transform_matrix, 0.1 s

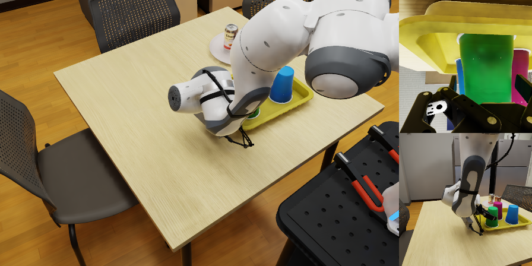R 561 33 67, -1 -87 -50, 100 -1 0, 88. Camera 2 669 836, 53 -40 -75, -61 -79 -1
matrix: 0.004 1.000 -0.006 0.561 0.496 -0.007 -0.868 0.033 -0.868 0.000 -0.496 0.067; gripper: 0.088

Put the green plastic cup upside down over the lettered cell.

matrix: 0.000 1.000 -0.001 0.562 0.498 -0.001 -0.867 0.033 -0.867 0.000 -0.498 0.074; gripper: 0.087
